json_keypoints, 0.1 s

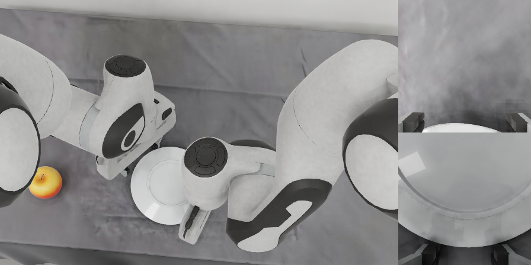R 299 16 11, -1 -3 -100, 90 -44 0, 48. L 398 165 38, -24 2 -97, 72 -66 -19, 78. Camera 60 38 951, 40 0 -92, -1 -100 0
{"right": {"points": [300.4, 19.4, 130.9, 267.9, 31.1, 11.0, 329.2, 0.8, 10.9]}, "left": {"points": [426.2, 161.8, 154.1, 433.2, 132.3, 28.1, 362.3, 197.2, 47.0]}}

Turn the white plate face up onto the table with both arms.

{"right": {"points": [302.3, 24.9, 127.9, 268.8, 37.5, 8.4, 330.5, 8.1, 7.5]}, "left": {"points": [429.8, 154.7, 154.6, 416.1, 115.4, 31.8, 347.4, 180.3, 57.8]}}
